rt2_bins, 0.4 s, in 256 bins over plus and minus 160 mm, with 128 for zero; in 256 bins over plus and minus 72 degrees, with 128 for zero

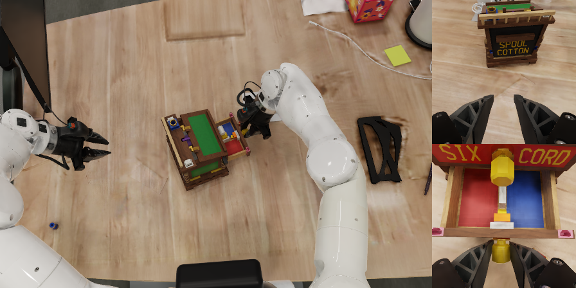R 540 -118 63, -12 37 -92, 95 32 1, 19. L 458 289 190, 13 -64 -76, -98 -20 0, 26. Camera 16 -1 1169, 40 -2 -91, -7 -100 -1

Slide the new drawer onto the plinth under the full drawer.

0 124 138 126 129 128 128 255 128 128 128 128 128 128 171
